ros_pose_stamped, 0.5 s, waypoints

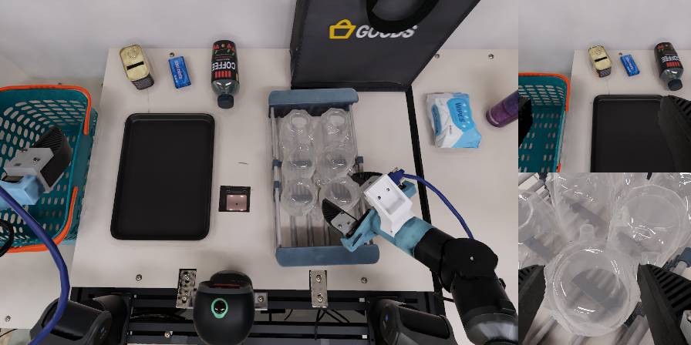R 240 -190 231, 57 48 -67, 65 -76 2, 68. L 248 277 488, 83 0 -56, 0 -100 0, 93. Camera 108 -28 832, 28 1 -96, 1 -100 -1
right_pose: {position: {x: 0.2404, y: -0.1902, z: 0.2311}, orientation: {x: -0.855, y: -0.322, z: -0.384, w: 0.135}}
right_gripper: {position: 0.0684}
left_pose: {position: {x: 0.2475, y: 0.2772, z: 0.4877}, orientation: {x: 0.882, y: 0.002, z: 0.471, w: 0.002}}
left_gripper: {position: 0.0930}

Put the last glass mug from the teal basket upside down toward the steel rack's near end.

right_pose: {position: {x: 0.2378, y: -0.1882, z: 0.2294}, orientation: {x: -0.857, y: -0.319, z: -0.377, w: 0.143}}
right_gripper: {position: 0.0834}
left_pose: {position: {x: 0.2475, y: 0.2770, z: 0.4877}, orientation: {x: 0.882, y: 0.002, z: 0.471, w: 0.002}}
left_gripper: {position: 0.0932}
